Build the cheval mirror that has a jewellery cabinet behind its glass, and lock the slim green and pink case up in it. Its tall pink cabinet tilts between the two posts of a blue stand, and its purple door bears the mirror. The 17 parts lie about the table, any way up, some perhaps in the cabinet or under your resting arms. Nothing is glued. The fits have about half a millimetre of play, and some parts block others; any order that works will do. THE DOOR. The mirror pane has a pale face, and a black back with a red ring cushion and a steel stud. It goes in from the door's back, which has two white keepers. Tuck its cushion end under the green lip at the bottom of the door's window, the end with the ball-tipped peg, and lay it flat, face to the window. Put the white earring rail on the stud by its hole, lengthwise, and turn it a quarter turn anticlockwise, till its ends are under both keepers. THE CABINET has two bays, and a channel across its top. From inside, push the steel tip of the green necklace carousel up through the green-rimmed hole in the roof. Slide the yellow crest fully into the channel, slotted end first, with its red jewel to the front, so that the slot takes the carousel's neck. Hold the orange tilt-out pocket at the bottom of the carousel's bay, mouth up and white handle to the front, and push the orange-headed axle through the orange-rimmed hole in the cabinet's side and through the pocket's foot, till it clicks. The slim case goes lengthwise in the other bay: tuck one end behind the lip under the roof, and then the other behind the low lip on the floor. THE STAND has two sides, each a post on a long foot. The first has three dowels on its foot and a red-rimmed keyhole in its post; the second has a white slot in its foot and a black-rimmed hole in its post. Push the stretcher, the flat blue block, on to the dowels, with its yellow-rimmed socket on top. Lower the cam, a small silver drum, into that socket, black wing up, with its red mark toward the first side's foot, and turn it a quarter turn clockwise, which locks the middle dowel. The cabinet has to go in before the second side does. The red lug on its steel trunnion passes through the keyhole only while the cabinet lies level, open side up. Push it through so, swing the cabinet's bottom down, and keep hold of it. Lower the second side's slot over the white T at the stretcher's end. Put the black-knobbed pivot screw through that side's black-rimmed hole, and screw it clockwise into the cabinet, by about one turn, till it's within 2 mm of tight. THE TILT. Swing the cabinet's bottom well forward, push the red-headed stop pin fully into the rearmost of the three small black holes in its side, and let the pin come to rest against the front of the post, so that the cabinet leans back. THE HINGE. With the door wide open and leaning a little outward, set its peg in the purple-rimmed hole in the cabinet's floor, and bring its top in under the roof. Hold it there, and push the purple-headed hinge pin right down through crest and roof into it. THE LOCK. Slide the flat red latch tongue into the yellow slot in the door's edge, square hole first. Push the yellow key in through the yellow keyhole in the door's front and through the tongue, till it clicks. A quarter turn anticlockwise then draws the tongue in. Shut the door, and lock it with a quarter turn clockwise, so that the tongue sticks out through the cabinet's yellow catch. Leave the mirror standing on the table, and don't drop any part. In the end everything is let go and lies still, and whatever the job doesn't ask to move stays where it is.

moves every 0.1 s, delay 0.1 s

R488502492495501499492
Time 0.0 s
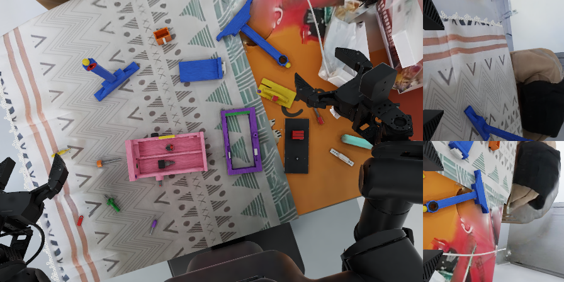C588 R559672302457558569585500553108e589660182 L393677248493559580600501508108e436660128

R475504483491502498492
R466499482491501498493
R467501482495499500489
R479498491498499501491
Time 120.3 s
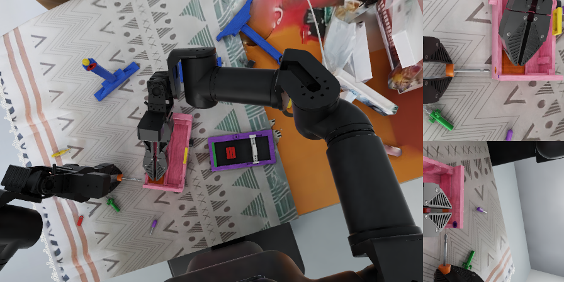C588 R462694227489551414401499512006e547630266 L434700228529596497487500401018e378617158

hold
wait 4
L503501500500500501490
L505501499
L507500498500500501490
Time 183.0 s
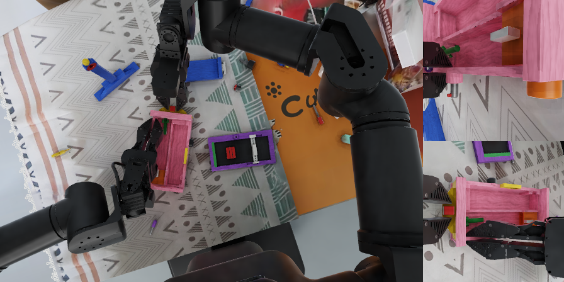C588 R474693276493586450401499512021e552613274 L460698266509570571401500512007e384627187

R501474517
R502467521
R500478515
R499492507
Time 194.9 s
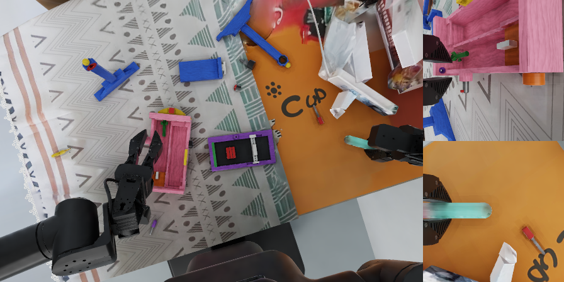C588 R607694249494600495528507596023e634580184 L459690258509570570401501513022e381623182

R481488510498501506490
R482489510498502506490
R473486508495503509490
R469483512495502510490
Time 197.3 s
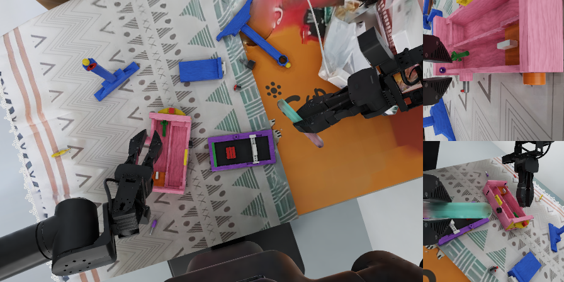C588 R545660263429562466518563576023e635593220 L459690258509570570401500513022e381623182

R481491507497502506490
R481491506496502506490
R474486508495503509490
R469484509495502510490
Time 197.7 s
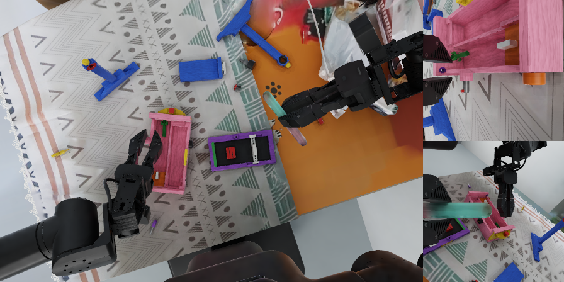C588 R535655266421551465513570571023e633594226 L459690258509570570401500513022e381623182

R481491507496502506490
R481491506496502506490
R474486508495503509490
R469484508494503510490
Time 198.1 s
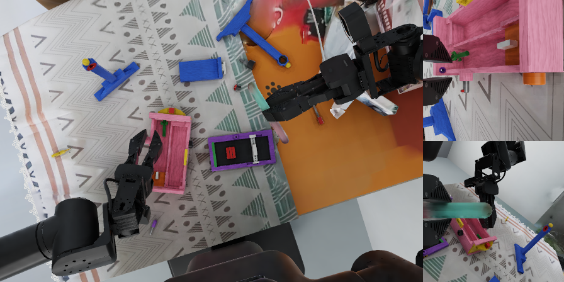C588 R524649268415538464506575565023e631594231 L459690258509570570401500513022e381623182

R482492506496502506490
R482493506496502506490
R474487508494503509490
R469485508494502510490
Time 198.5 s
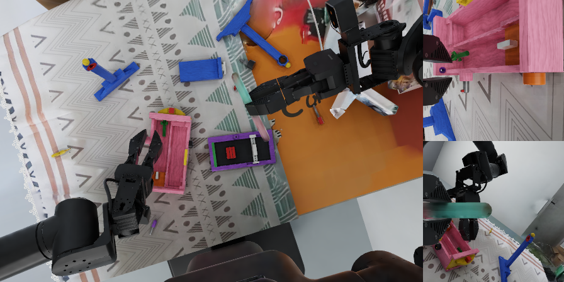C588 R514643271410525464499580560023e628595237 L459690258509570570401500513022e381623182

R481493505496502506490
R481493505496502505490
R474487508494503508490
R469484508494503510490
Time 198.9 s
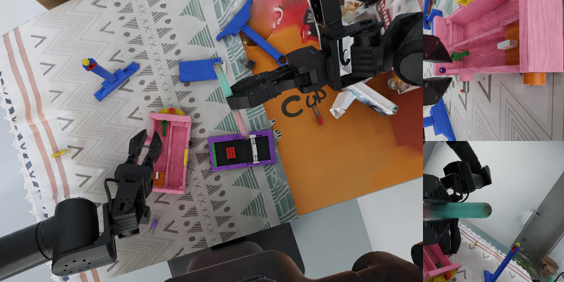C588 R504637273407512466491584554023e625597243 L459690258509570570401500513022e381623182

R481493505496502506490
R481493505496501506490
R474488509494503509490
R471487507494503509490e487515514
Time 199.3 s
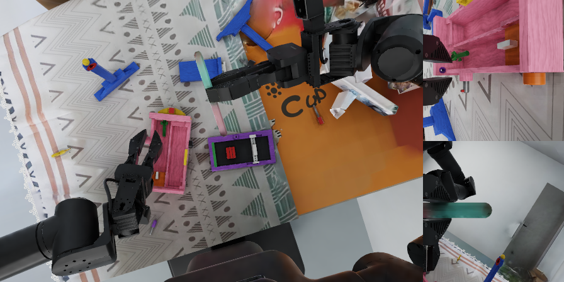C588 R494632276405498468482586548023e621599248 L459690258509570570401500513022e381623182

R481493504496502505490e491513509
R484493505497502505490
R484492506497502505490
R485493505497501505490
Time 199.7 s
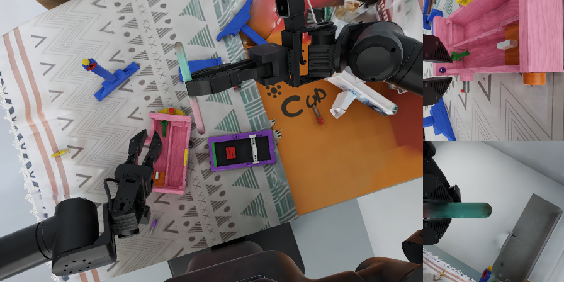C588 R486628277405488471476587544023e617603252 L459690258509570570401500513022e381623182

R488495505498501504490
R491496504498501503490
R493496503498501502490
R494496504499501502490
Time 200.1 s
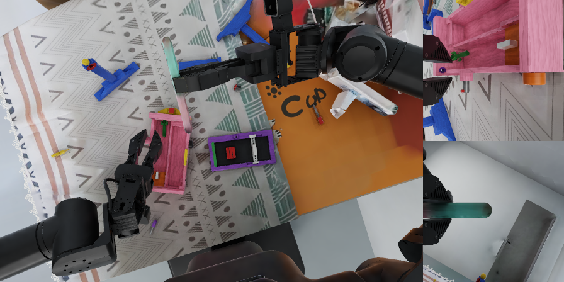C588 R482626278406483472472587541023e614605255 L459690258509570570401500513022e381623182

R494497504499501502490
R494497503499501502490
R495497503499501502490
R496498503
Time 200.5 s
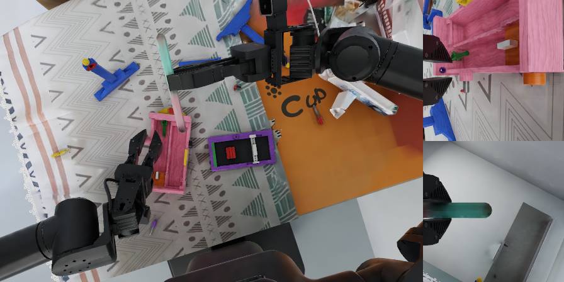C588 R480625278406480473470587540023e613606256 L459690258509570570401500513022e381623182

R498499503
R499500503
R500500502
hold
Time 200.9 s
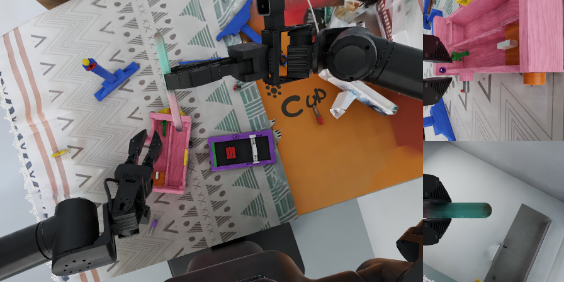C588 R479624279406479473470587540023e612606257 L459690258509570570401500513022e381622182

R500500502
R500500502
R500500502
R500500502
R500500502
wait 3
L501494500495496495500
L502487500490492489500
L501479505491490488500
L501479505491490488500
L501481504490491488500
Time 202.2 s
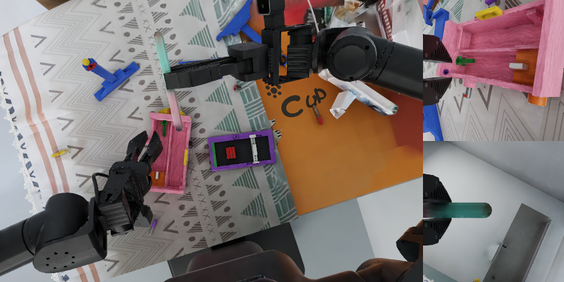C588 R479624279406479473470587540023e612606257 L461684256514579559402519498022e380619183

L500482505490491488500
L500482505490490488500
L500483504490490488500
L501484504490490487500
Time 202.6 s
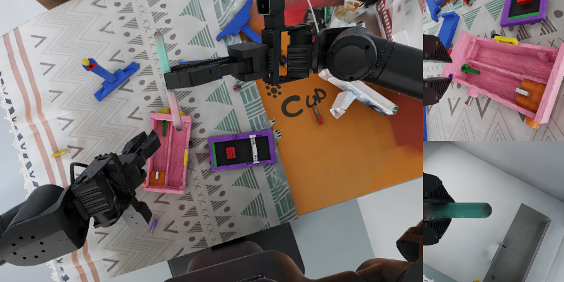C588 R479624279406479473470587540023e612606257 L462678256522585547408534480022e378615183

L500485504490490487500
L500486504490490488500
L500486504490490488500
L501486504490490488506
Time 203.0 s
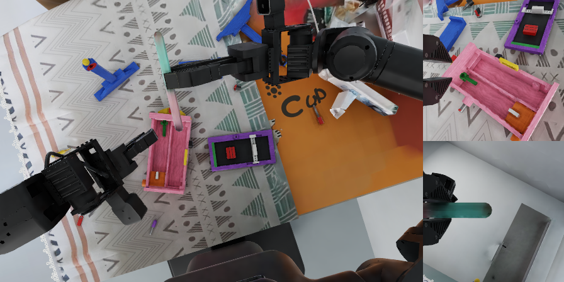C588 R479624279406479473470587540023e612606257 L463672256532587537420546461022e378613182

L500486504490490488506e500502497
L501486504490490487507e500503497
L500488502489490487505
L501488502489490488505
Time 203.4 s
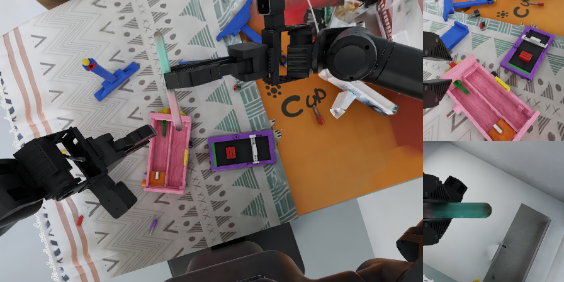C588 R479624279406479473470587540023e612606257 L464666257544585528436552443030e377612181

L501489503489490488500
L501489503489490487505
L500489503489490487500
L501489502489490488500
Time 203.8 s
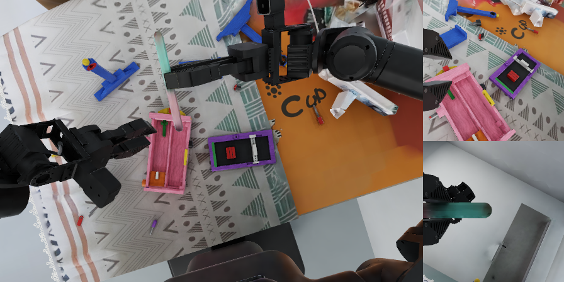C588 R479624279406479473470587540023e612606257 L465661257556580521455551426035e377612179

L501489502489490488500
L501490502489490487500
L501490502489490487500
L501490502488490488500
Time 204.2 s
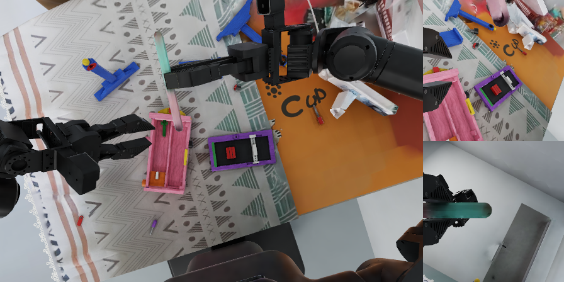C588 R479624279406479473470587540023e612606257 L466656257568571516475544413035e377612177

L501490502488490488500
L500495502494494493500
L498501501
hold
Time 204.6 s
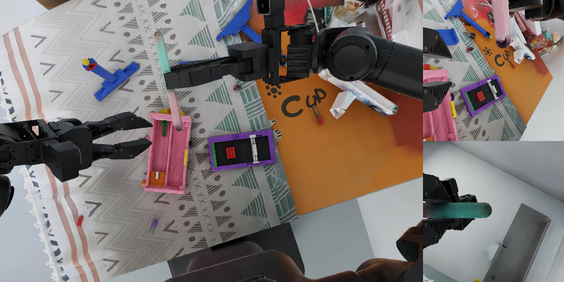C588 R479624279406479473470587540023e612606257 L466654257574566515487536408035e376612175

hold
hold
L501496501495496494500
L502491501490492489500
L501491502489490488500
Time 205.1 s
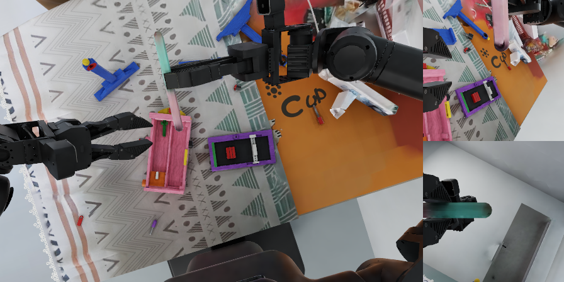C588 R479624279406479473470587540023e612606257 L467651257578560515495530405035e376611174

L501491501489490488500
L501491500488491488500
L501491500488491488500
L501491501489490487500
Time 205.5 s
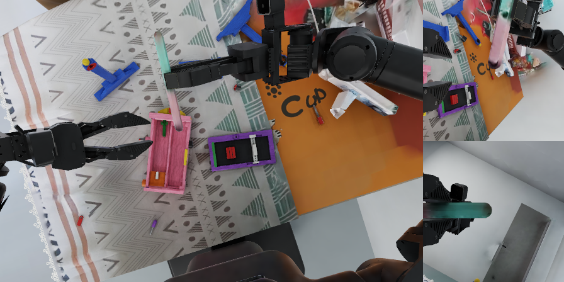C588 R479624279406479473470587540023e612606257 L468647258586547518513513402035e376611171

L502492501489490487500
L503493499488491488500
L503493499488492488500
L502493499488491488500
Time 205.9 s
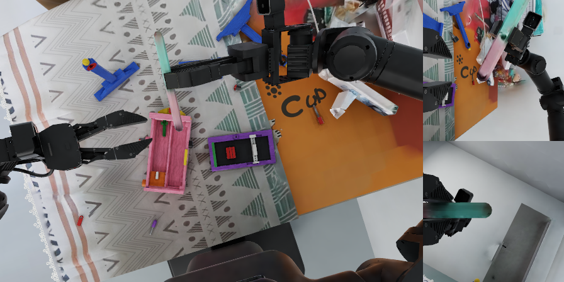C588 R479624279406479473470587540023e612606257 L468642258591534523527493404035e376610167

L502493499488491488500
L503494498488491487500
L503494499488491487500
L503495498488491488500
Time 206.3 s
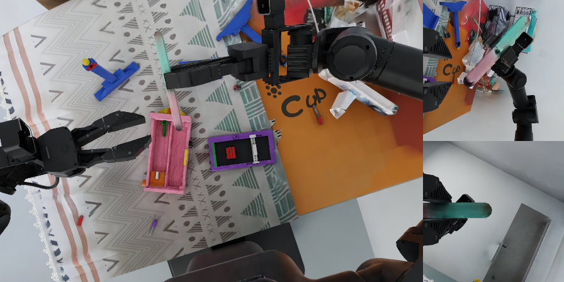C588 R479624279406479473470587540023e612606257 L469639259592521532537471412035e375609163

L503493499488491488500
L503494498488492487500
L503494498488491487500
L503495498488491487500
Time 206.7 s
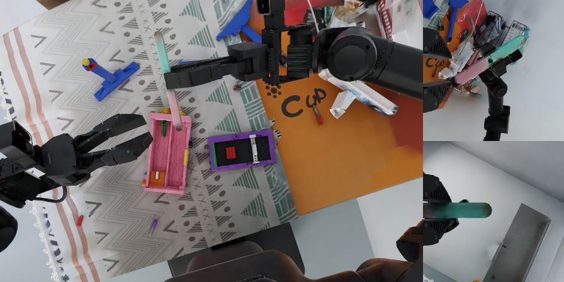C588 R479624279406479473470587540023e612606257 L469635259590510542541449424035e376607159

L504495498488492487500
L504496499488491487500
L504496498488491487500
L504497497488491487500
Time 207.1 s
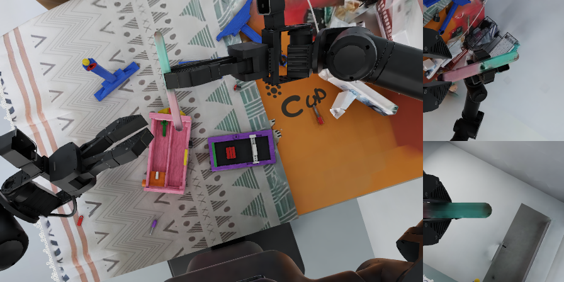C588 R479624279406479473470587540023e612606257 L470632260585501553539430440035e376605156

L504497498488491487500
L504497498488492487500
L504497498488492487500
L503499498493495493500
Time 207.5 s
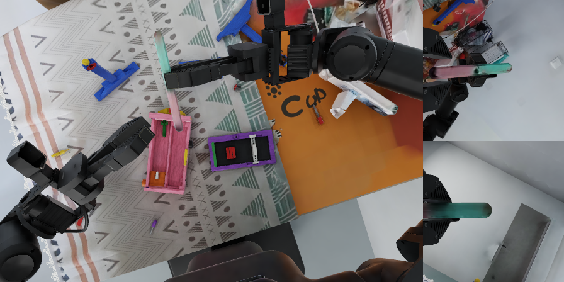C588 R479624279406479473470587540023e612606257 L471631260576496565531415458035e376605154

L503500497498499498500
hold
hold
hold
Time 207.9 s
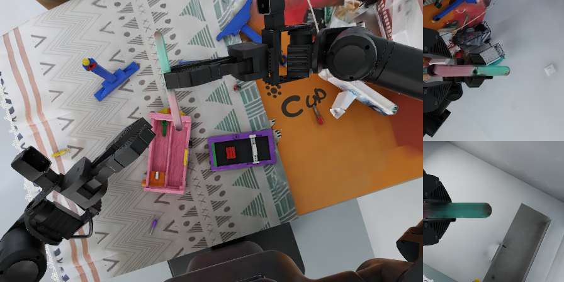C588 R479624279406479473470587540023e612606257 L471630260575496566530414460035e376606154

L509500507500499499500
L516499513
L517499512501499498500
L508498508
L507500506
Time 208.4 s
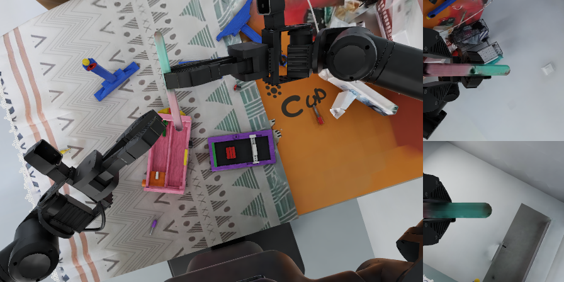C588 R479624279406479473470587540023e612606257 L477630264574494567529413459035e376612159

L507500508
L508498508
L506498507
L503499504500499499500
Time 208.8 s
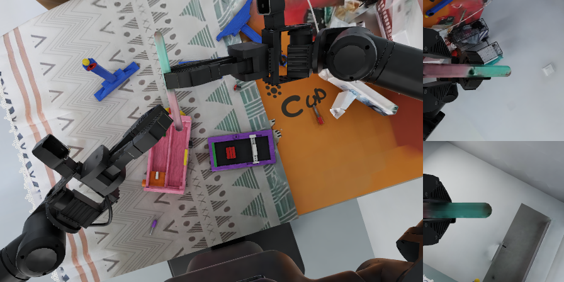C588 R479624279406479473470587540023e612606257 L480630266574494567529413460035e377616162

L503499504
L505500503
L506499504
L505500505
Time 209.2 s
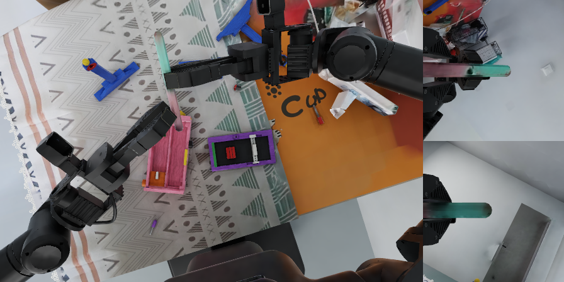C588 R479624279406479473470587540023e612606257 L481630268574494568529413461035e378618163

L503499504
L500499502
hold
L500499501501500500464
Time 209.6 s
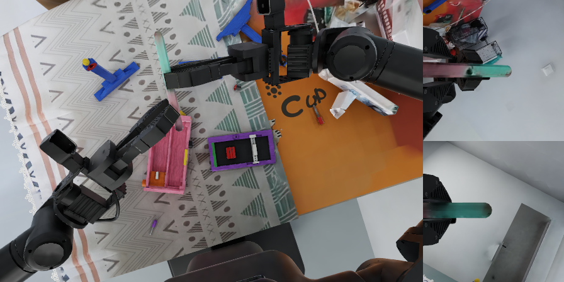C588 R479624279406479473470587540023e612606257 L482630269574494567529413460035e378619165

L500499501501500500464
L500499501500500500474
L500499500500500500477
L500499500500500500477
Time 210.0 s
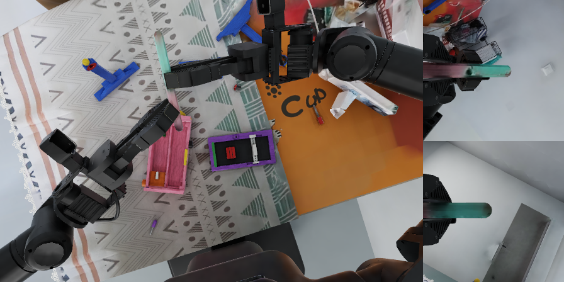C588 R479624279406479473470587540023e612606257 L482630269573494568529413460023e378619165

L500499500500500500477
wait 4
R500500500500500500514
R500500500500500500513
R500500500500500500511
R500500500500500500505
hold
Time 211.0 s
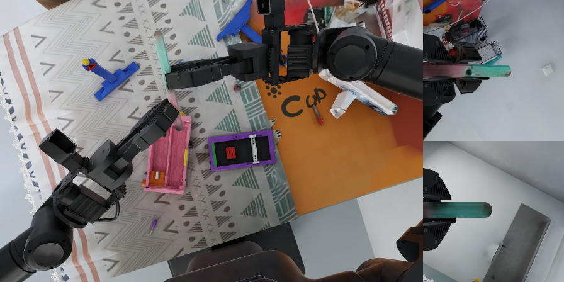C588 R479624279406479473470587540035e612606257 L482630269573494568529413460023e378619165

hold
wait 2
R510502503
R520504505
R516505506
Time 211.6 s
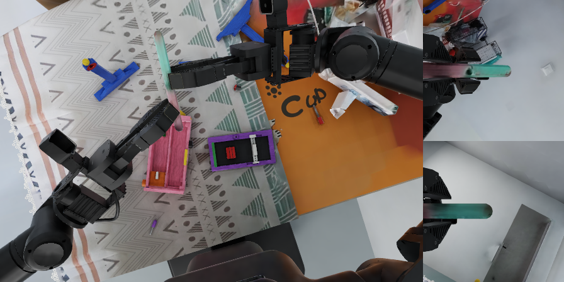C588 R483625280406479473469586540035e613605256 L482630269573494568529413460023e378619165

R513505504
R513505502
R514505504
R512505503
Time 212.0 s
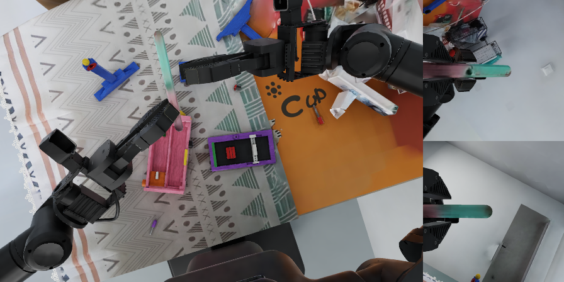C588 R488626282406479473470586540035e615605254 L482630269573494568529413460023e378619165

R510504502
R507504502
R507503501
R507503501
